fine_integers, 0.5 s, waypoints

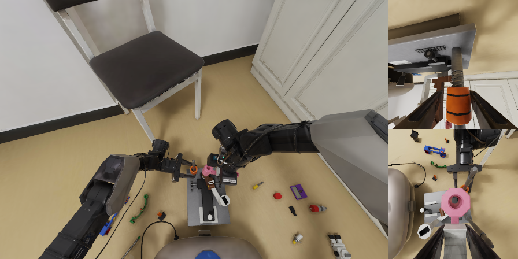R 366 -50 292, -3 21 -98, 100 -8 -5, 30. L 404 45 163, -10 -92 -38, 99 -11 0, 44. Camera 230 40 823, 51 0 -86, -1 -100 0
36553,-4983,29219,-21826,-19996,-1842,2995,40373,4468,16301,15862,14161,-10626,4353

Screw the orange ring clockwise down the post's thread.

36550,-5000,29204,-21827,-19996,-1843,1380,40860,4208,16907,13753,15518,-9002,4318
